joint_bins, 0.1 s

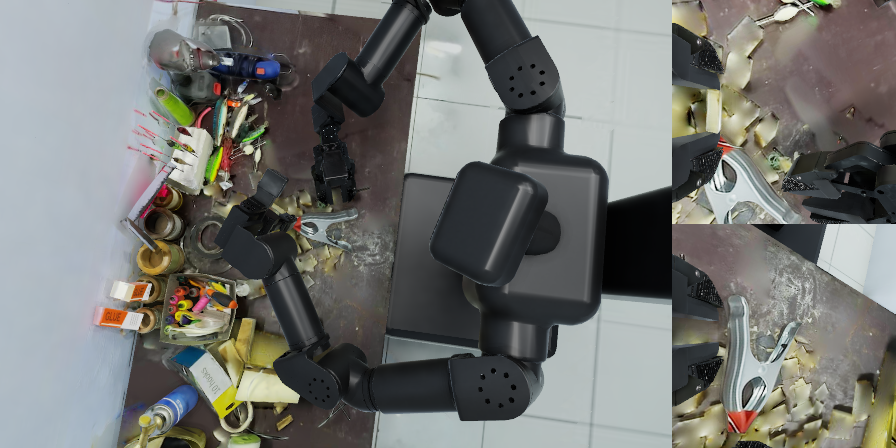R joints -65 -62 85 -123 -25 27 50, 314 -86 50, -17 55 -82, 96 29 0, 23. L joints -64 17 -71 -83 -10 33 -83, 457 -37 60, -15 -31 -94, -90 44 0, 43. Camera 276 98 1164, 3 -11 -99, -99 -13 -2

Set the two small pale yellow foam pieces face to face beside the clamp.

128 128 130 129 132 120 131 49 127 123 127 135 128 126 129 113
